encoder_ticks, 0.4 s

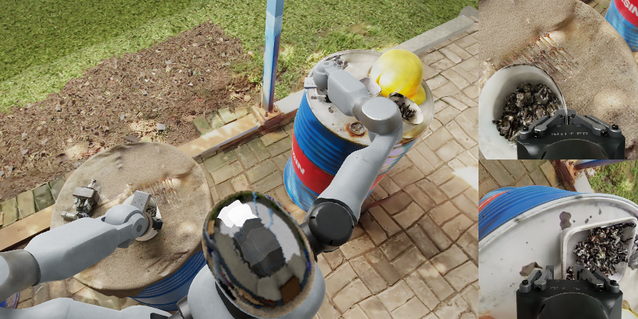R joints -152 -23 87 54 13 -32 -46, 485 -796 18, 15 -50 -85, 68 -57 45, 31. L joints 111 55 -55 -128 -123 23 -16, 378 113 65, 27 -23 -93, -76 -65 -6, 4. Camera -81 80 1117, 42 -28 -87, -55 -83 0
324,1787,3043,2660,2199,1687,1521,31,3309,2671,1424,586,648,2313,1867,4

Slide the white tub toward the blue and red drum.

339,1793,3039,2675,2188,1679,1512,32,3311,2674,1426,586,647,2311,1862,32
